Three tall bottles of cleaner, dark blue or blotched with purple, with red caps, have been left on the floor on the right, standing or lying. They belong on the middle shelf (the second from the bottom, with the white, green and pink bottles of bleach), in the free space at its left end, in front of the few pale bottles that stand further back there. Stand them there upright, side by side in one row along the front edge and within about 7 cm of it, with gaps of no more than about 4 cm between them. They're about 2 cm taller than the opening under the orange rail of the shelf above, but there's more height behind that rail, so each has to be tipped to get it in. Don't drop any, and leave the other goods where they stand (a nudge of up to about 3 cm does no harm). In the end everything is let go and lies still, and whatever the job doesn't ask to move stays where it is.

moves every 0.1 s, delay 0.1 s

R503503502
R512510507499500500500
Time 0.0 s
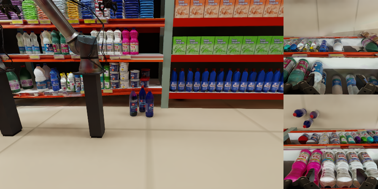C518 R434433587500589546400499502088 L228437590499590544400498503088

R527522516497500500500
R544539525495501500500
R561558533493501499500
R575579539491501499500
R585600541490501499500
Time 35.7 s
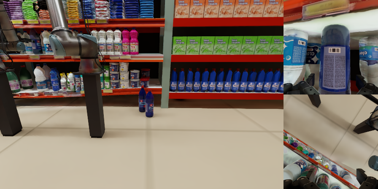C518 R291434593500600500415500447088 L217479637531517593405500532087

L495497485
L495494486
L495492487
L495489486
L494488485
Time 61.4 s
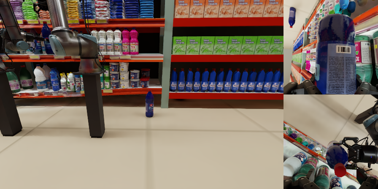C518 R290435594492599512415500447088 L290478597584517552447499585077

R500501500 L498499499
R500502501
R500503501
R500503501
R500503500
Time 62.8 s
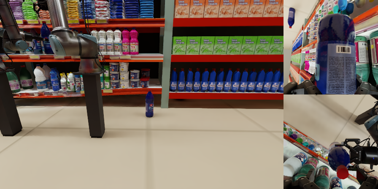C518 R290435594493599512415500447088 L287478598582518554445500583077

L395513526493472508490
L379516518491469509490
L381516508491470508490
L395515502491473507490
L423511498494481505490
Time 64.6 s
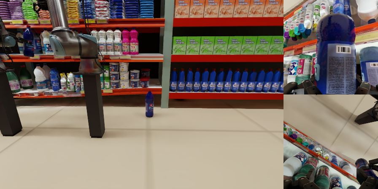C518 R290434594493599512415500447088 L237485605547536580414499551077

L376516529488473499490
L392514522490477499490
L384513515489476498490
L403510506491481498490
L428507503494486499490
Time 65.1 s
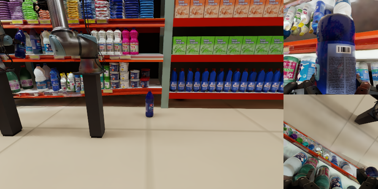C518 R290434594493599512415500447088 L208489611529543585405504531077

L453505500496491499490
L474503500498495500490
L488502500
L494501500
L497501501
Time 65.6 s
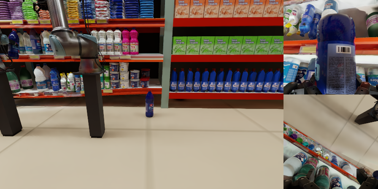C518 R290434594493599512415500447088 L193490611521547586402506521077

hold
hold
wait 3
L502500505498500500490
L502500511495501500490
L502501516493501500490
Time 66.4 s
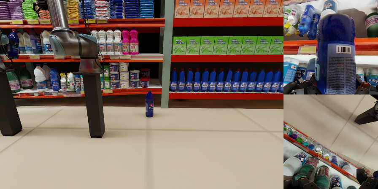C518 R290434594493599512415500447088 L193491612521548585402506520077

L502500520491501500490
L502500521491500500490
L502500522490500500490
L502499523491500500490
L502498523492500500490
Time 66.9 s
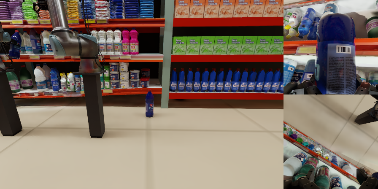C518 R290434594493599512415500447088 L193491618521556580402508520077

L502496523493500500490
L502495523493500500490
L502494523494500500490
L502492522495500500490
L502490521496500500490
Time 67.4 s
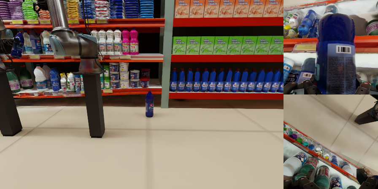C518 R290434594493599512415500447088 L193491624521561576402510520077

L502488520497500500490
L501485519
L501483518
L501482517
L501481517
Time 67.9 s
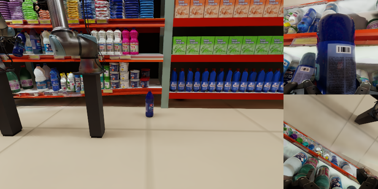C518 R290434594493599512415500447088 L193487630521564574402510519077

L501481517
L501481517
L501482518
L501483518502500500490
L502485520505500500490
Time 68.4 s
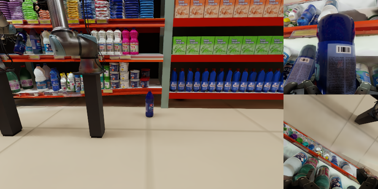C518 R290434594493599512415500447088 L193482635521564574402510519077

L502487521508500500490
L501491517508500500490
L501492517510500500490
L501494516511500499490
L501495515511500499490
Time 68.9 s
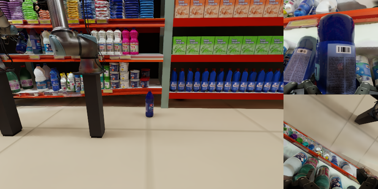C518 R290434594493599512415500447088 L194479641521559578402509520077

L502495515512500499490
L502496514511500499490
L501496513511500499490
L501497511509500500490
L501498511509500500490
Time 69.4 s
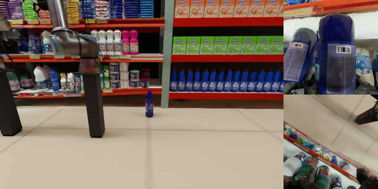C518 R290434594493599512415500447088 L194478645521549585402507521077

L501498510509500500490
L501498510510500499490
L502498509509500499490
L502498509509500499490
L501499507507500500490
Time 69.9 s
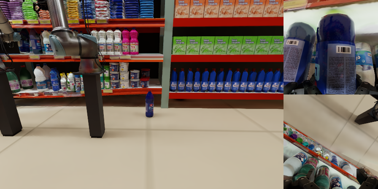C518 R290434594493599512415500447088 L194478648521541589402505521077

L501500506507500500490
L501500505508500500490
L501501504508500499490
L501501504509501499490
L501501503508501499490
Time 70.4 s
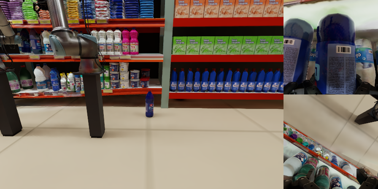C518 R290434594493599512415500447088 L194478650521534592402504521077

L500501503507500500490
L500502501507500500490
L500502501506500500490
L500502500506500500490
L500502499506500500490
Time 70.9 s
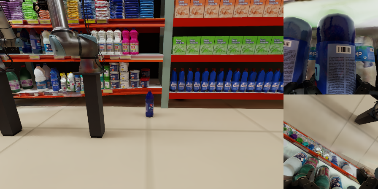C518 R290434594493599512415500447088 L194478651522527594402502522077

L500502499506500499490
L500503499506500499490
L500503499506500499490
L499503499506500500490
L499502499505500500490
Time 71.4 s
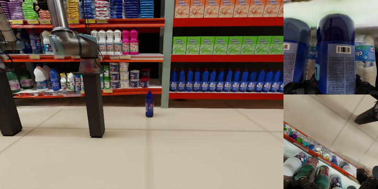C518 R290434594493599512415500447088 L194479651522521595402501522077

L499501499503500500490
hold
hold
hold
hold
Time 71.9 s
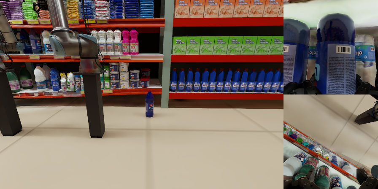C518 R290434594493599512415500447088 L194480651522518596402500522077

hold
hold
L500500500500500500514
L500500499500500500511
L500500499500500500511
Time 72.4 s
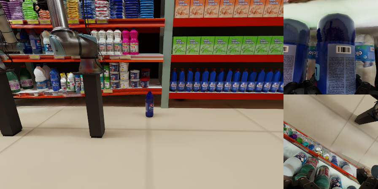C518 R290434594493599512415500447088 L194480651522518596402501522077

L500500499500500500511
L500500499500500500511
hold
L499501494
L498501490
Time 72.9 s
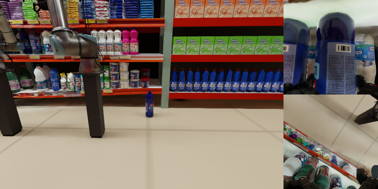C518 R290434594493599512415500447088 L194480650522518596402500522087

L497501485
L496500482
L495500480
L495500479
L495500479
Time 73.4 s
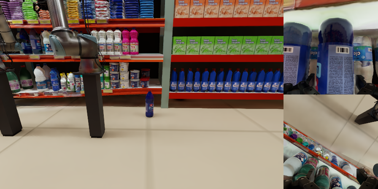C518 R290434594493599512415500447088 L193480646522518596402501522087

L495500479
L495500479
L495500479
L495500479
L495500479
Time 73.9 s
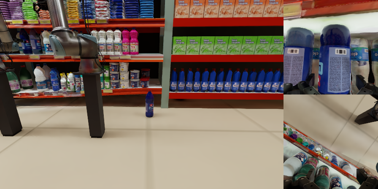C518 R290434594493599512415500447088 L192480640522518596402501522087

L495498479
L495497480
L496497484
L496494485
L496492486
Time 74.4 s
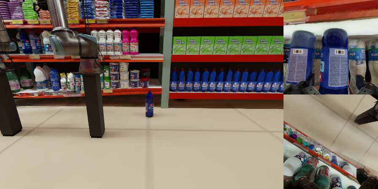C518 R290434594493599512415500447088 L190479634522518596402501522087

L496489486
L496488485
L496487485
L496487484
L496486484
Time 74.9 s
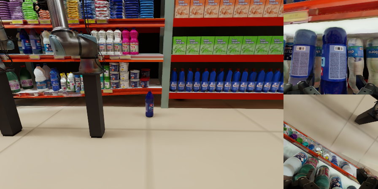C518 R290434594493599512415500447088 L189476629522518596402501522087

L496486484
L497490488
L498493492
L499496495
L500498498
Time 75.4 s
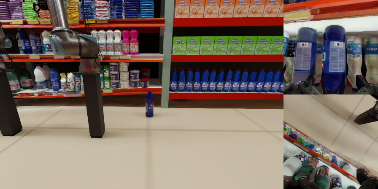C518 R290434594493599512415500447088 L188472625522518596402501522087

hold
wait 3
R505502502500501500500
R518507509499502500500
R539515518498504500500
R565523526497506499500
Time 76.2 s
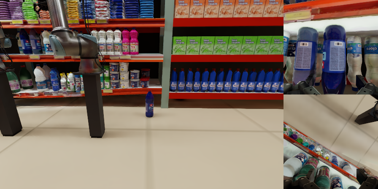C518 R292435595493599512415500448088 L188472625522518596402501522087

R591534532496509499500
R615545533496511499500
R595538525497509499500
R609546519496511499500
R622554510495512500500
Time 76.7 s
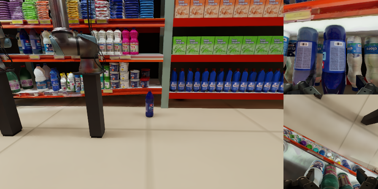C518 R317445604495600508411500455088 L188472625522518596402501522087

R599545505496510500500
R613555495495511500500
R620563483495512501500
R596552483496510501500
R603561471495512501500
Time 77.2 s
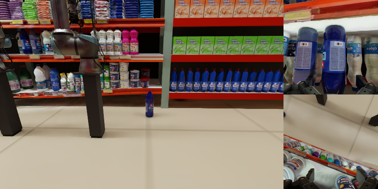C518 R354463606496600503406498467088 L188472625522518596402500522087

R603567460495513502500
R580554465496510502500
R581560456496511502500
R575562450496511503500
R571565445497511503500
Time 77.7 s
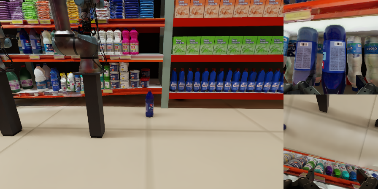C518 R379479597495600500403495477088 L188472625522518596402500522087

R562563444497511503500
R549555449498509503500
R534542460498507502500
R521527473499505502500
R512516484499503501500
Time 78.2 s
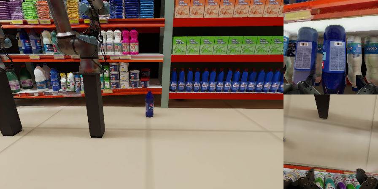C518 R397496582492600497401492488088 L188472625522518596402500522087

R506508492
R503504496
R501502498
hold
hold
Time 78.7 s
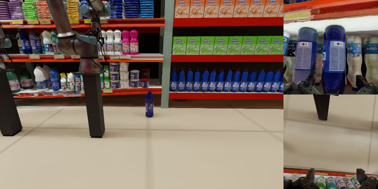C518 R399499579491600496401491490088 L188472625522518596402500522087

hold
R503501504
R514505513
R532513526501501500500
R556524541502502499500
R581536553502502498500
R608550559502503498500
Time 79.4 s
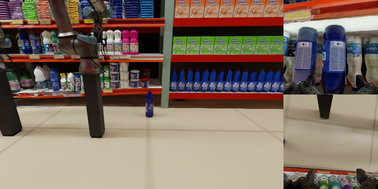C518 R405502584491600497401491490088 L188472625522518596402500522087

R591543547502502498500
R609554544501503498500
R627566536501504497500
R605556526501503498500
R625570517501503497500
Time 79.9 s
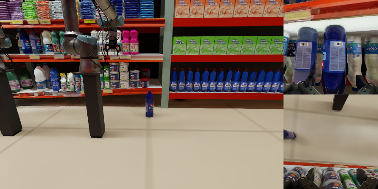C518 R436517600493600499400493493088 L188472625522518596402500522087

R593554509501502498500
R613569499501503498500
R586554496
R606571484500503498500
R619586470500503497500
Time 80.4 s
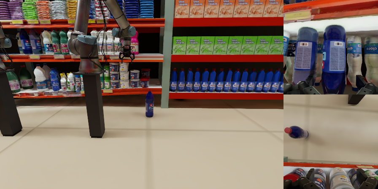C518 R467535603495600501400495496088 L188472625522518596402501522087

R598572472500503498500
R604583459499503497500
R574561466499502498500
R578570456499503498500
R577575447499503498500
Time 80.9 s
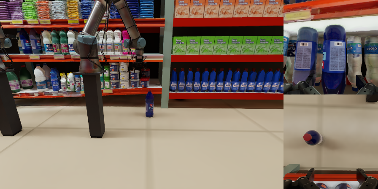C518 R497557595498600501400498499088 L188472625522518596402501522087

R574578441499503498500
R565573443
R548557453
R531539468
R517523481
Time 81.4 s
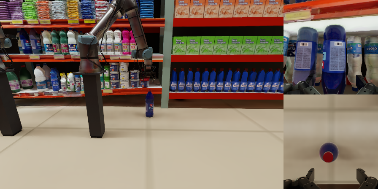C518 R518578580500600500400500502088 L188472625522518596402501522087

R509513490
R504507495
R502504497
R501502499
hold
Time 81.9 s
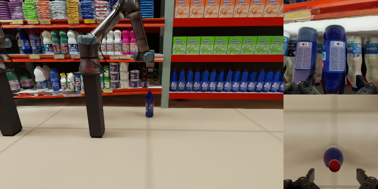C518 R521582576500600500400500502088 L188472625522518596402501522087

hold
hold
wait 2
R499505500500500500482
R499510500500500500482
R499514500500501500478
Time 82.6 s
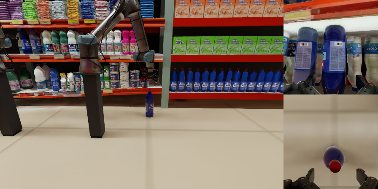C518 R521583576500600500400500502088 L188472625522518596402501522087

R499517499500501500478
R500519499500501500481
R500519499500500500492
R500519499500500500489
R500519500500500500491
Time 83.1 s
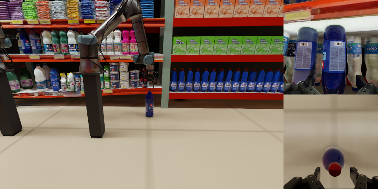C518 R521588576500600500400500502065 L188472625522518596402501522087

R500518500500500500489
R500518500500500500492
R501513500500500500494
R501510500500500500492
R501506500500500500494
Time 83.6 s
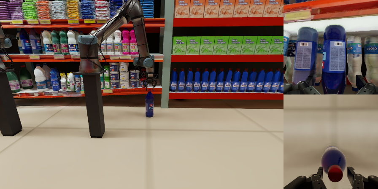C518 R521593576500600500400500502054 L188472625522518596402501522087

R500504500500500500460
R500503500500500500460
R500502500500500500460
R500501500500500500460
R500500500500500500460
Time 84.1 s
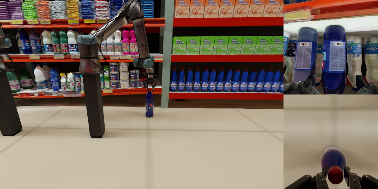C518 R521594576499600500400499502036 L188472625522518596402501522087

R500500500500500500469
R500500500500500500469
R500500500500500500470
R500495498
R500489497
R500484496
R501479495
R502476495
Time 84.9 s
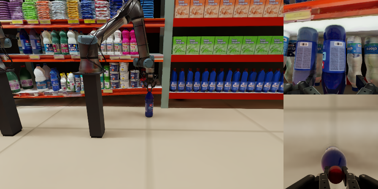C518 R520593575499600499400499502031 L188472625522518596402501522087

R502475495
R502480496
R502485497
R502490499
R502494499
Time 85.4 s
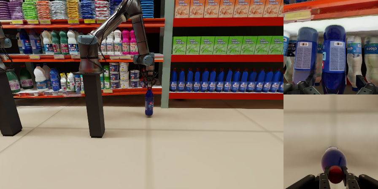C518 R520588574499600499400499502030 L188472625522518596402501522087

R502496500
R501498500
hold
hold
hold
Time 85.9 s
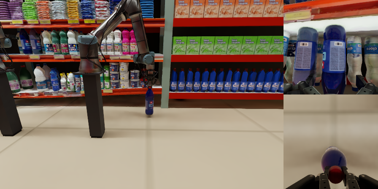C518 R521586574499600500400499502030 L188472625522518596402501522087

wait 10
R498496504
R489484514
R475466529500498500490
R456443546
R432421560500496500490
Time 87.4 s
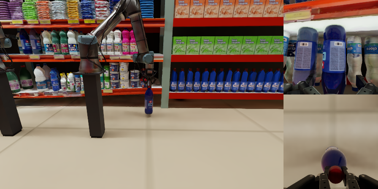C518 R518584577499600499400499502030 L188472625522518596402501522087

R441433550500496500490
R420420555499496500490
R398408554499495500490
R413424542499496500490
R389412539499495500490
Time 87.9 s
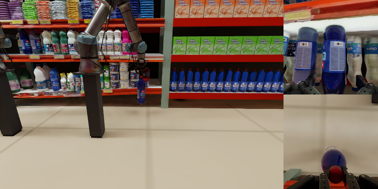C518 R497561593499600499400499498030 L188472625522518596402501522087

R416435525499496500490
R391423519499495500490
R416441511499496500490
R389428503499495500490
R414445499499497500490
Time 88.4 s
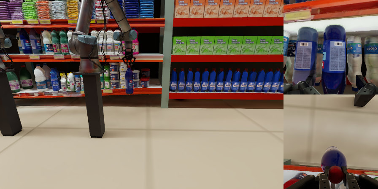C518 R468539601499600498400499493030 L188472625522518596402501522087

R390435487499496500490
R374429473499495500490
R396442473499496500490
R388440459499495499490
R390444447499495499490
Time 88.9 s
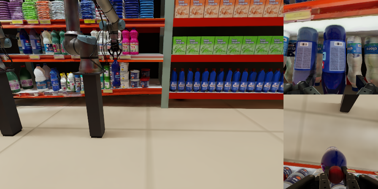C518 R435520597499600497401499489030 L188472625522518596402501522087

R414457455499496499490
R416460447499496499490
R426466445499496499490
R435471446499496499490
R449478454499497500490
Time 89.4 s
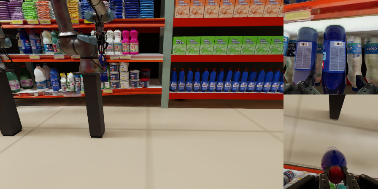C518 R408506582501600495401500484030 L188472625522518596402501522087

R467485468
R481492480
R490496489
R495498495
R497499497
